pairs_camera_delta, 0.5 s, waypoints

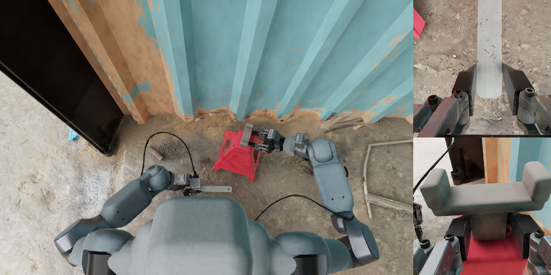R 158 0 1314, -89 -17 42, 32 -90 31, 39. L -27 229 1470, 54 25 80, 1 95 -31, 27. Camera 1537, 0 -30 -95

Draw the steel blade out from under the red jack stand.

R: position x=-2 y=-5 z=-3 rotation rx=+1.6 ry=-1.0 rz=+0.2 grip=-39 | L: position x=+58 y=-6 z=-11 rotation rx=+0.3 ry=+2.2 rz=+6.7 grip=-27
